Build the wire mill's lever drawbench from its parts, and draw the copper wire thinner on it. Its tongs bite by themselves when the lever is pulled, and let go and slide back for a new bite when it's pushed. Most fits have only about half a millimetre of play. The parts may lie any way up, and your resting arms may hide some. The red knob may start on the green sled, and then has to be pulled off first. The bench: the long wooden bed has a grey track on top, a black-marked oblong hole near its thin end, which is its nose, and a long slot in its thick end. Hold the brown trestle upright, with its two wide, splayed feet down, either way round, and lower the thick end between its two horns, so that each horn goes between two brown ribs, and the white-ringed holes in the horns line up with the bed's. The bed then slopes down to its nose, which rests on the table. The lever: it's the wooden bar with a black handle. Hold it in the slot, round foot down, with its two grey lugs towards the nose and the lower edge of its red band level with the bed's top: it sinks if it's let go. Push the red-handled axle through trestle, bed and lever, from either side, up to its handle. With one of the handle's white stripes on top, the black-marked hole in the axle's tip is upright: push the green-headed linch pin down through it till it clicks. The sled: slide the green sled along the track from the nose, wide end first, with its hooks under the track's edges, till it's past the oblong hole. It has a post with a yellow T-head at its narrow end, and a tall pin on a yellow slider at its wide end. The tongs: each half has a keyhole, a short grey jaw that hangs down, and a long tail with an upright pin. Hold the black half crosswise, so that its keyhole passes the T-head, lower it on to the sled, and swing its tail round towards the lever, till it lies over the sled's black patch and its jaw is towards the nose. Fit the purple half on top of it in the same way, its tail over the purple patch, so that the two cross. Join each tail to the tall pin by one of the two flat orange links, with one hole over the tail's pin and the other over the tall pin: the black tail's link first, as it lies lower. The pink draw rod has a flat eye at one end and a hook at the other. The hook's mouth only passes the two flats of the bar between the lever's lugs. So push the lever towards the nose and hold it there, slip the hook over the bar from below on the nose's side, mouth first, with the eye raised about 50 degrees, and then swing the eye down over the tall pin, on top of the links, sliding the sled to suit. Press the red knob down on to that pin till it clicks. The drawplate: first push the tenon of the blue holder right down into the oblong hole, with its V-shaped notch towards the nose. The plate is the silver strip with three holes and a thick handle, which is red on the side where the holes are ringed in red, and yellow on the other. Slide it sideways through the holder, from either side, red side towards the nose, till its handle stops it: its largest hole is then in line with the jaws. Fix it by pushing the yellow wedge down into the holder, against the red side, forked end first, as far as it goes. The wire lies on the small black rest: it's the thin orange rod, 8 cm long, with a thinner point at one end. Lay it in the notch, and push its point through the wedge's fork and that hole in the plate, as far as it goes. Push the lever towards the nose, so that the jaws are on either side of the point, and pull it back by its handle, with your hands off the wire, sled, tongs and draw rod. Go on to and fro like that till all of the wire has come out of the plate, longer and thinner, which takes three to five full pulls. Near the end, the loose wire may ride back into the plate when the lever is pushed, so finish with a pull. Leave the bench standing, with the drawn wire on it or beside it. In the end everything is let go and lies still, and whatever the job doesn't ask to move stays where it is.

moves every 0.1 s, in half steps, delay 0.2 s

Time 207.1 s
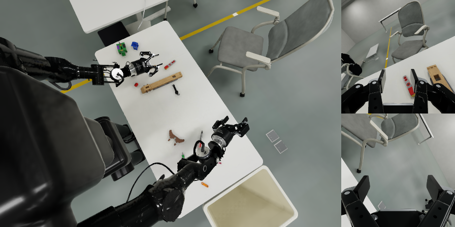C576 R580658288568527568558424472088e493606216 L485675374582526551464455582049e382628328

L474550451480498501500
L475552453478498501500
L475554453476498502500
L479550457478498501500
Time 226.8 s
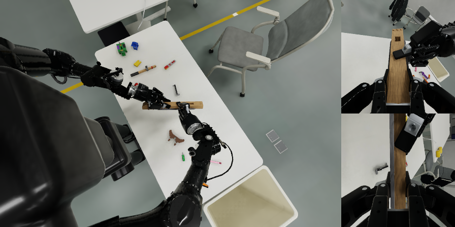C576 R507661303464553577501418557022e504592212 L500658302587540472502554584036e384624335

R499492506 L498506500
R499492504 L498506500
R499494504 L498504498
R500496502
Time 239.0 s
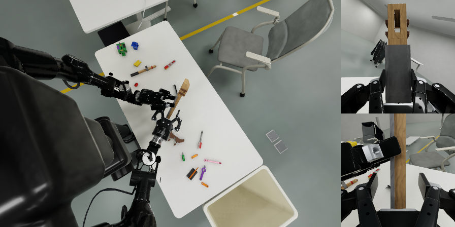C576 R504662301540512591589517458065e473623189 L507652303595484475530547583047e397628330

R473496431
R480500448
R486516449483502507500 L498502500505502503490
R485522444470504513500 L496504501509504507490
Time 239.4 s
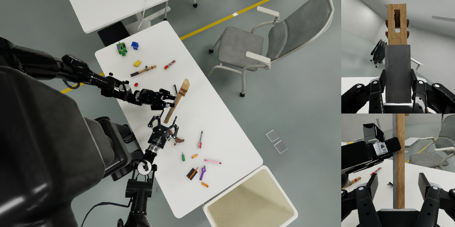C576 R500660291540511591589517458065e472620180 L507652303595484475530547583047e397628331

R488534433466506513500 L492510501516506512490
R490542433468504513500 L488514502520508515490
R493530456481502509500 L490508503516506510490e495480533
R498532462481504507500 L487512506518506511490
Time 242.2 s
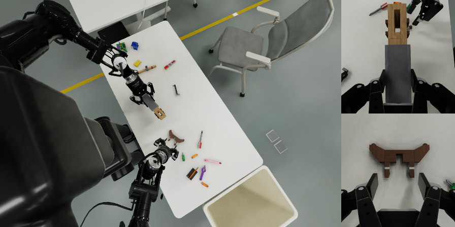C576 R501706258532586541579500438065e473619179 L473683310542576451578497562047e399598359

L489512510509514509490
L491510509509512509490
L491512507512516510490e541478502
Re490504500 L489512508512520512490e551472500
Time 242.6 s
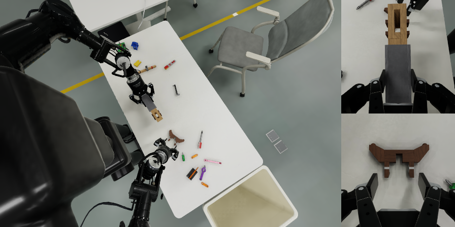C576 R501706258532586540579500438065e473619179 L471685310533580451584498553047e403597360

Re490504500 L498506510512520510490
R496502501 L505500509507510503490
L503502506
L499504506
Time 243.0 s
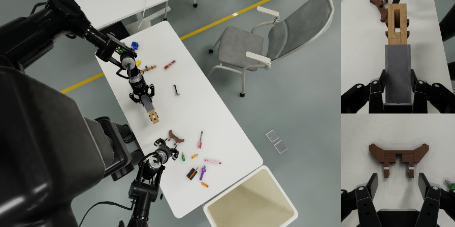C576 R501706258532586540579500438065e472620179 L469687310520586453591501541047e411593360

L499504506
L499504506
L497504505
L499502504
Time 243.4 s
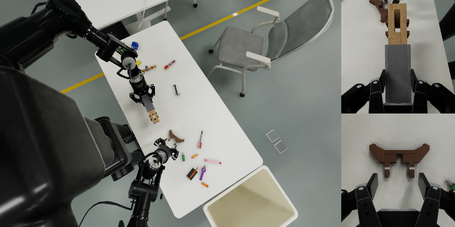C576 R501706258532586540579500438065e472620179 L469687311520586453591501540047e412593359

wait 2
R503504504
R505508507
R505506509
R505506509
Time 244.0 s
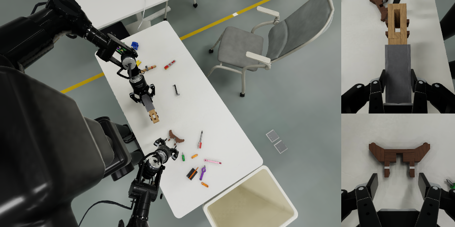C576 R501707258531586540578500438065e472620179 L469687311520586454591501541047e412593359

R505508509
R505506507
R505506507
R505508507
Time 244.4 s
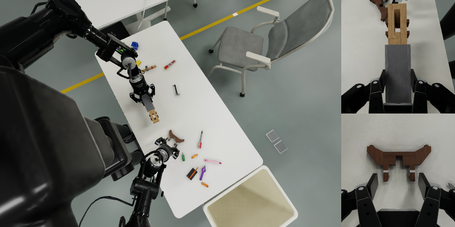C576 R502708259531586540578500438065e472621181 L469687311520587454591501541047e412593359

R503506506
R503506506
R503510506
R503506506
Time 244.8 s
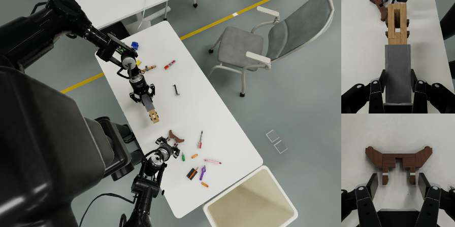C576 R503710260531586540578500438065e472621183 L469687311520587454591501541047e412593359

R503504504
R502504502
R502504502
hold
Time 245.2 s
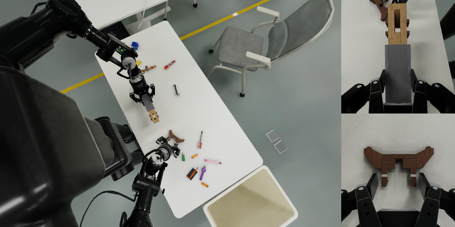C576 R504711260531586540578500438065e472622184 L469687311520587454591501541047e412593359

hold
hold
R500498502502500500474
R500498502500500500474
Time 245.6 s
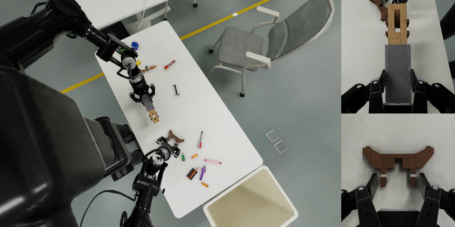C576 R504712260531586540578500438065e472622184 L469687311520587454591501541047e412593359

R500500500500500500483
R500500498500500500488
R500500498500500500488
R500502498500500500488
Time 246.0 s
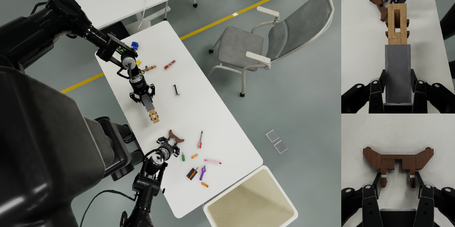C576 R504711261532586541578500438052e472622184 L469687311520587454591501541047e412593359

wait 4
R500482500
R500464500
R504460501501492496490
R504466499501482494490 Le516482502
R504476497502472490490 Le520478501
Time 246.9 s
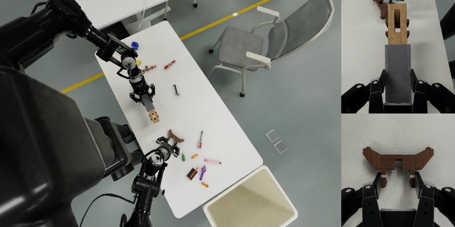C576 R503708261531586540579500438052e473621183 L469687311520587454591501541047e412593359

R506478499504468485490 L508496501
R505482495502466484490 L506498497
R504482499504466483490 L496502499
R504482499504466483490
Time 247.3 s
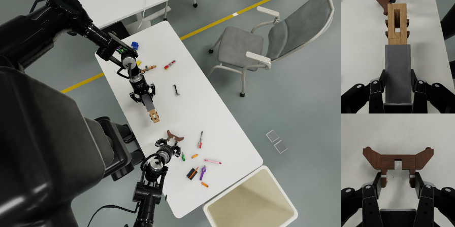C576 R503703261529583548590494456052e477616178 L469687311520587454591500541047e414591360

R502484500504466483490 Le520480499
R504484499505468481490 Le522478499
R502486500503468479490 L504496501
R502490498503468479490
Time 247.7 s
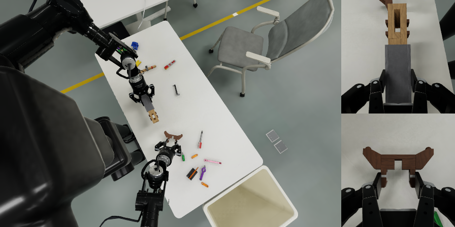C576 R502699261525578558597484479052e482612175 L468688311520587454591501541047e415589360

R502488500503468479490 L496502501
R502490498503470477490 L496502501
R500490502505470477490
R500492500503472477490 Le518484497
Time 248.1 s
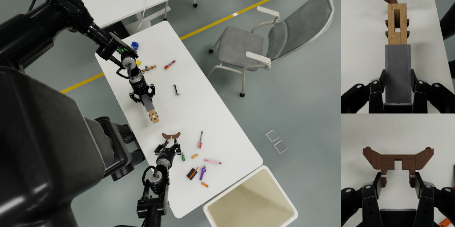C576 R501697261522573565595470502052e485608173 L469687311520587454591501541047e416588360

R502492502502472475490 Le518484497
R500492502502472475490 L506498501
R500492502502472475490
R500492502502472475490 L496504501
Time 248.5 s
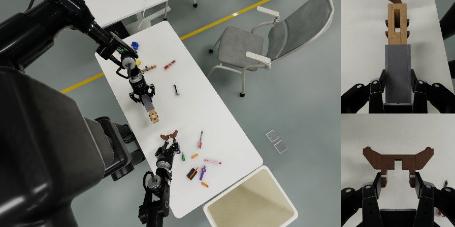C576 R500696262519568571586454521052e487607173 L469687311520587454591501541047e418586359

R500492502502472475490 L496502501
R499492504502472473490
R499494504502472473490 Le514488498
R499494504502474475490 Le516488498
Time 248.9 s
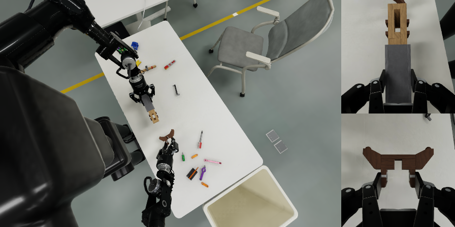C576 R498694262515563576570439537052e489605174 L469687311520587454591501541047e418586359

R499494504502474473490
R499494506502474473490
R499494506502474473490
R497494509502472473490
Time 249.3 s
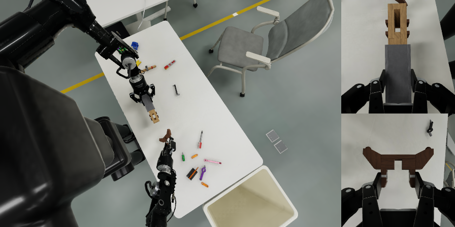C576 R497693262511560579549427548052e490604175 L469687311520587454591501541047e420585359

R497494507502474473490
R499494508502474473490
R497496509500474474490
R497496509502474471490 Le512490496
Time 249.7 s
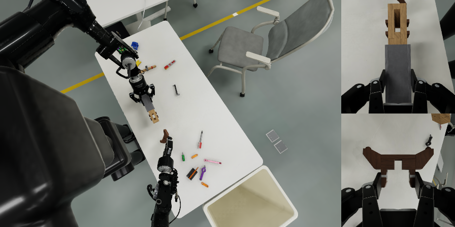C576 R496693262507558581523420555052e492603176 L469687311520587454591501541047e420585359

R497494509502474471490 Le514490496
R497496509500474474490
R498494510502474473490
R497496509502472473490
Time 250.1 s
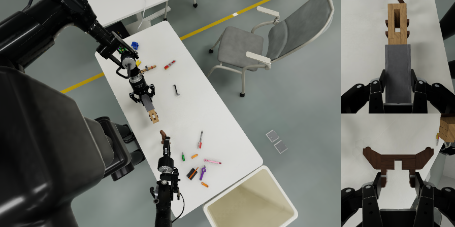C576 R495693262502557582496418557052e493603178 L469687311520587454591501541047e422584359

R497498509502472473490
R500496510502474471490e503500506
R497496509502474473490e503500504
R497498507502474475490
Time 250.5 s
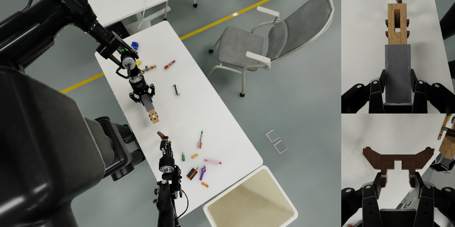C576 R494693263497557582469421553052e495602181 L469687311520587454591501541047e422583359

R499500506500474474490
R498498510502474473490
R498498510502472473490 Le510492497
R497498509502472473490 Le512492496
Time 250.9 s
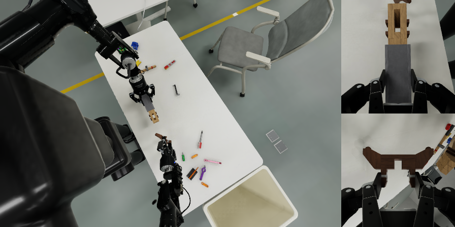C576 R493693263492558581448428546052e496601182 L469687311520587454591501541047e422583358

R500498510502472473490
R499500508502472475490
R500500510502472475490
R497502509502470475490
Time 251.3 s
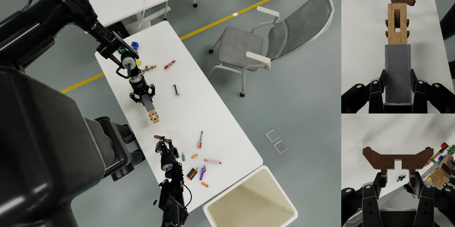C576 R492694263487559580427440532053e498600185 L469687311520587454591501541047e423582358

R497502509504470475490
R497502509504472475490
R495502509504472475490
R497504509504470475490
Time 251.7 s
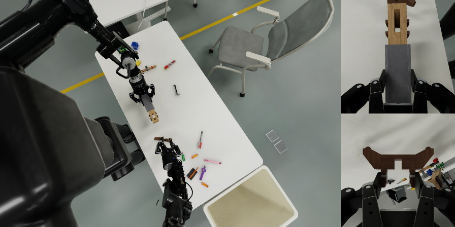C576 R491695263481561577411456512053e500599189 L469687311520587454591501541047e423582358

R499504508504470475490
R499506508505470477490 L510506486
R497506509505470477490 L520510471502500498490
R497506509505474481490e497508509 L524514458
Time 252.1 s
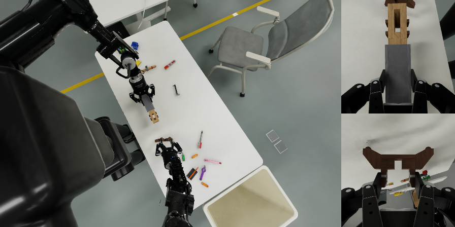C576 R491697263476563574404473491053e501599193 L469687311520587454591501541047e424583358

R497504509504480485490e494510503 L522514456
R499504504502486490490 L518514461500502498490
R497504505503488491490 L516512469
R499500506503492495490 L508508483
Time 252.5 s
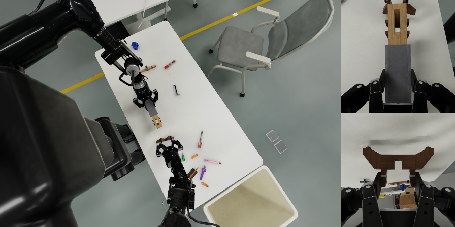C576 R491698264472565571404485475053e500600195 L473689304521587455591500541047e428585355

R497500507503492495490 L508506487
R497502505503490493490 L508504487
R497504505501490494490 L508504483
R499502506501490494490 L506504485
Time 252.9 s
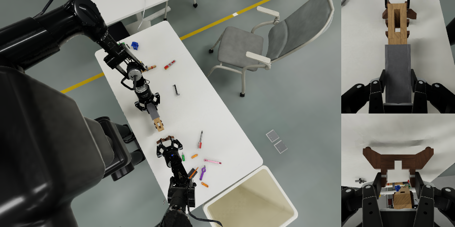C576 R490699264470565570406491468053e500600196 L476691300521587455592498540047e430588352

R499500506503492493490e493508497 L506506487
R499500506503492495490e493510493 L506504489
R500502500501494496490 L506504489500500498490
L503504491
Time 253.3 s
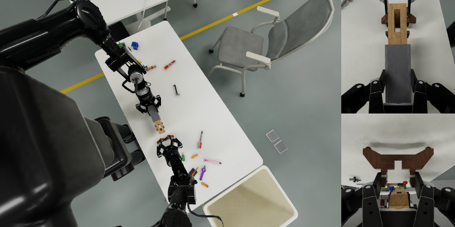C576 R490700264468566568408495461053e500601197 L477692297521586455592498540047e432589351

R499498504 L499502496
R499498504
R499498504
R499498504
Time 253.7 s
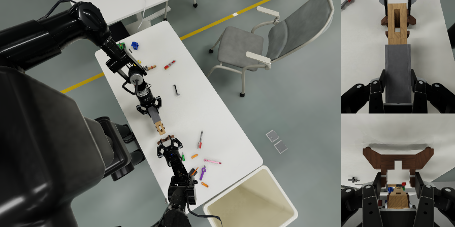C576 R490700264468566567409497460053e499602196 L478692296522586454592498540047e432590350

hold
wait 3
R497500509 L503502491
R494500517 L508504483
R491500522502498500490 L511502476
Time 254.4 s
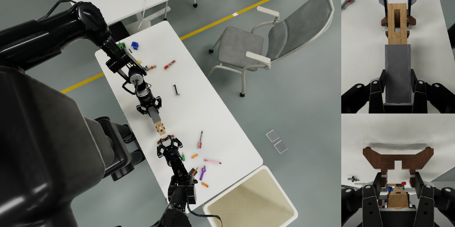C576 R490700264468566568409497459053e499602197 L478692295522586455592498540047e432590350

R491500520 L509502478
R496502513 L506502485
R498502510 L506502489
R496502511 L506502489
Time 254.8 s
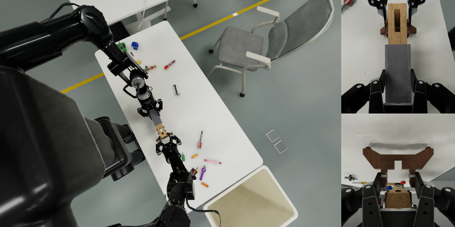C576 R488700268467566568409497458053e499602199 L479693292522586454592498540047e434591348

R494502511e491510495 L508502487
R495502509e491510493 L506502489
R496504501 L503502493
R498504498
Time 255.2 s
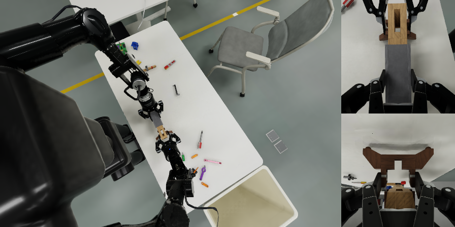C576 R488700270467566568409498458053e498603199 L480693290522586454592498540047e435592347

R500504500
R502504498
R502504498
hold
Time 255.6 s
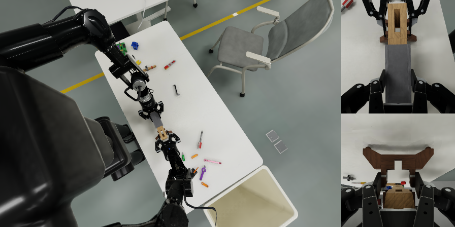C576 R487701270467566568409498458053e497604199 L481693289522586454592498540047e435592347

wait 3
L500502500
L500506498
L500508498502500500490
L500508498
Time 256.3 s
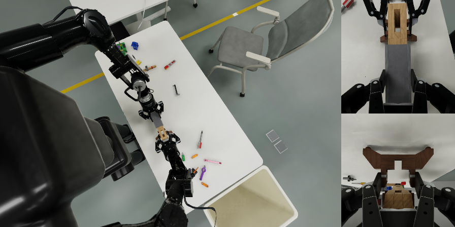C576 R488701270467566568409498458053e497605199 L481694289522586455592498540047e435593346

L500508498
L498508498
L498506498
L500506500
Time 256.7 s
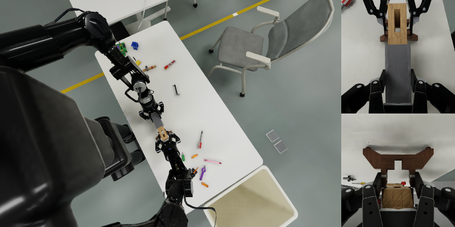C576 R488701270467566568409498458053e497605199 L481695289522587455591497540047e436593346

L500506500
L498508498
L497508496
L499506496
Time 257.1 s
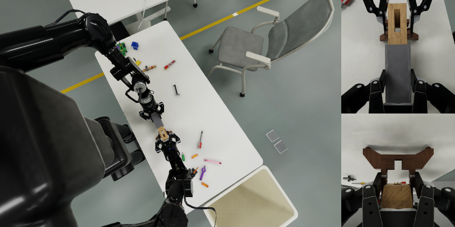C576 R488701270467566568409498458053e497605199 L481696289523587455591497541047e436594345

L500508498
L500508498
L500508498
L500508498
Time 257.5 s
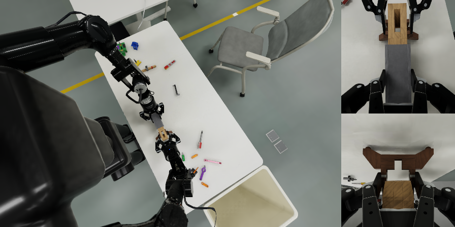C576 R488702270467566568409498458053e497605199 L481697288522587455591497540047e436595344

L498510498
L498510498
L500510498
L500510498e491516497
